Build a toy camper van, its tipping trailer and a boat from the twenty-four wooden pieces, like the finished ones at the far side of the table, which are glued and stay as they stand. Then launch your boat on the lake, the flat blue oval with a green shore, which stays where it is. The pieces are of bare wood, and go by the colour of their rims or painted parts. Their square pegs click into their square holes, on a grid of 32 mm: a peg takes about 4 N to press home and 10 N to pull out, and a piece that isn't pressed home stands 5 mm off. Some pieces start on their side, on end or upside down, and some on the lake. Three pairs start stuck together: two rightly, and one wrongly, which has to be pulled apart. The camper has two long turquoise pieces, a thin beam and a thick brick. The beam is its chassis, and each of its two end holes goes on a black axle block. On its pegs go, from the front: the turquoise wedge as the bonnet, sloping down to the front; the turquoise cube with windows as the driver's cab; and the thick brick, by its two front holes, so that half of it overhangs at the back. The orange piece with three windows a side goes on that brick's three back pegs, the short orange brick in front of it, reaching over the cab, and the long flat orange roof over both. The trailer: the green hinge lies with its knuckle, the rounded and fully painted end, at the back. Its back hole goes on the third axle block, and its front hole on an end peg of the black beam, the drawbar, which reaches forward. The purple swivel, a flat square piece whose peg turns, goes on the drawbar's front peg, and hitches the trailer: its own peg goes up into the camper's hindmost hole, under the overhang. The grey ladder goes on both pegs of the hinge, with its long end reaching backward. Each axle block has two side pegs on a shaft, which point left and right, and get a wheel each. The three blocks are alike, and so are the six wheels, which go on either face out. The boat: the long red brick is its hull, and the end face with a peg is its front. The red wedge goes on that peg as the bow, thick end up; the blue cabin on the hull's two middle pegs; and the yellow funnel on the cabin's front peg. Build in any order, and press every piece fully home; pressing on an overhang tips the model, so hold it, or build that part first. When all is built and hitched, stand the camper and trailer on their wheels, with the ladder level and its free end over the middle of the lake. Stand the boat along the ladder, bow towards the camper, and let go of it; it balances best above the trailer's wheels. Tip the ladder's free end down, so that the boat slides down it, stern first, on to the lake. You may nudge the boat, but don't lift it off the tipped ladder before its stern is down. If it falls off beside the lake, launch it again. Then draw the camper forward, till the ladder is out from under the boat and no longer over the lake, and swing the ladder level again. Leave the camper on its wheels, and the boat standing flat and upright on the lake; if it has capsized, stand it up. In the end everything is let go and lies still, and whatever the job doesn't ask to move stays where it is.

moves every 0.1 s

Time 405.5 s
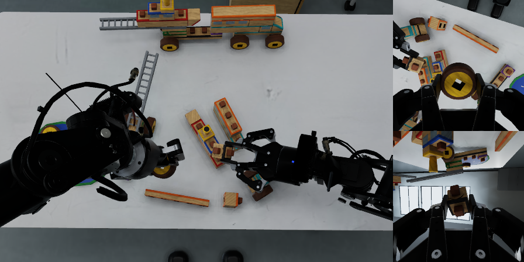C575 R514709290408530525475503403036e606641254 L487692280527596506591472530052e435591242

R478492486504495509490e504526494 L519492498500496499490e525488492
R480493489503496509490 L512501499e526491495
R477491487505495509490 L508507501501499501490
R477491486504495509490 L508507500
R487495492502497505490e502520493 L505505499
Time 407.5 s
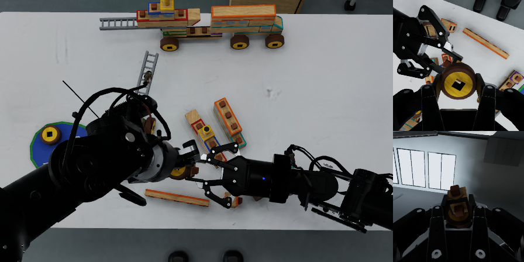C575 R496701280401502513487512402036e605665248 L493693279528596507590472533052e448587239

hold
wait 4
L500499498506499499490
L500498495511498498490
L499499493507499499490
L498499494507498499490
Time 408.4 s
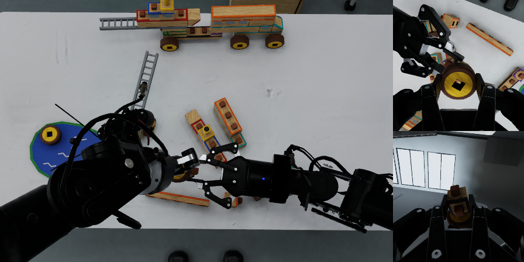C575 R496701279401502513487512402036e605665248 L493693278529594519588466532052e447584236

L499498495511497498490e485497493
L499499493507499499490e483500498
L501500495
L500500499
hold
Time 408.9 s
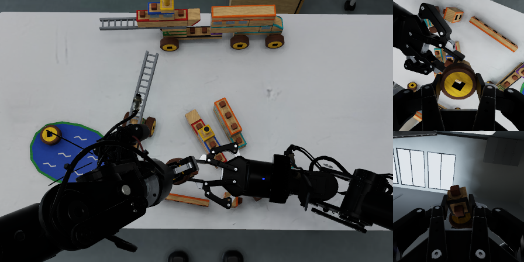C575 R496701279401502513487512402036e605665248 L493692277530591527587462531052e443584234

hold
L500501498
L501502497
L501502498
L501503500e493505507
L500503500e491506508
